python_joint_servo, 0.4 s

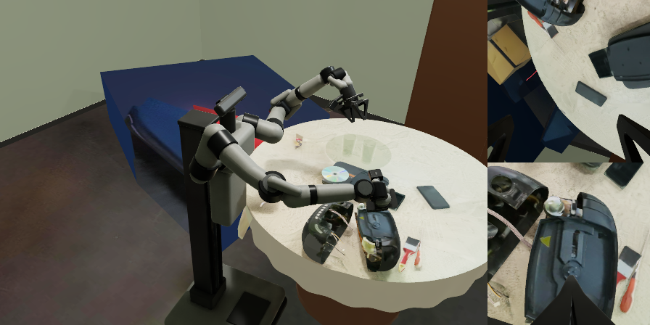R joints -67 10 -44 -57 5 -1 -84, 599 63 224, -16 55 -82, 87 46 15, 0. L joints 13 78 74 -118 25 -30 -99, 432 348 402, 55 -22 -81, -59 58 -56, 89. Torso joints 579. Base. Camera 712 -1231 1241, -37 74 -56, 89 45 0
right.servo_j([-1.165, 0.178, -0.775, -1.001, 0.083, -0.026, -1.464])
right.gripper.move(0.000)
left.servo_j([0.233, 1.368, 1.286, -2.052, 0.441, -0.524, -1.733])
left.gripper.move(0.089)
torso.move(0.579)
base.move(0.000, 0.000, 0.000)

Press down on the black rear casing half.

left.servo_j([0.009, 1.267, 0.907, -2.039, 0.387, -0.285, -1.733])
